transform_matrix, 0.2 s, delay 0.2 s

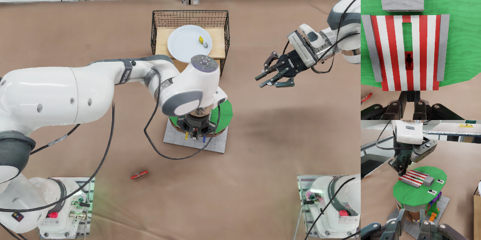R 364 -229 280, -27 82 -50, 95 32 1, 23. L 201 -1 186, -25 6 -97, -20 -98 -1, 13. Camera -41 28 1065, 32 2 -95, -1 -100 -3
right matrix: -0.171 0.948 -0.270 0.364 0.475 0.319 0.820 -0.229 0.863 0.012 -0.505 0.280; gripper: 0.023
left matrix: 0.947 -0.204 -0.249 0.201 -0.196 -0.979 0.058 -0.001 -0.255 -0.007 -0.967 0.186; gripper: 0.013

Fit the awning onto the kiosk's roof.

right matrix: -0.171 0.948 -0.270 0.364 0.475 0.319 0.820 -0.229 0.863 0.012 -0.504 0.280; gripper: 0.024
left matrix: 0.947 -0.206 -0.247 0.201 -0.198 -0.978 0.060 -0.001 -0.254 -0.008 -0.967 0.186; gripper: 0.026
